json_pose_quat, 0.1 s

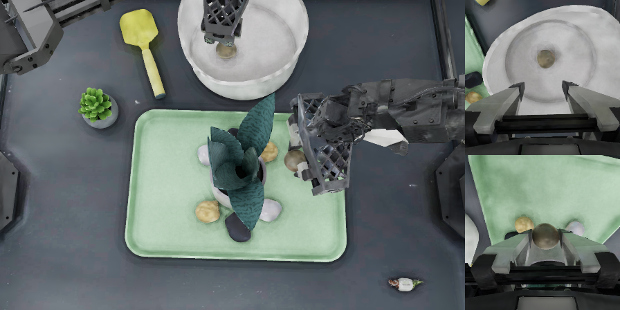R 48 -114 75, -6 25 -97, -98 -18 1, 38. L 276 -3 118, 1 0 -100, 98 -17 1, 54. Camera -152 1 791, 28 -1 -96, -1 -100 1
{"right": {"position": [0.048, -0.114, 0.075], "rotation": [0.079, -0.763, 0.634, 0.102], "gripper": 0.038}, "left": {"position": [0.276, -0.003, 0.118], "rotation": [0.002, 0.766, 0.642, 0.003], "gripper": 0.054}}

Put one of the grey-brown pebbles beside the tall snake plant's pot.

{"right": {"position": [0.038, -0.114, 0.070], "gripper": 0.020}, "left": {"position": [0.280, -0.005, 0.115], "rotation": [0.000, 0.770, 0.638, 0.004]}}
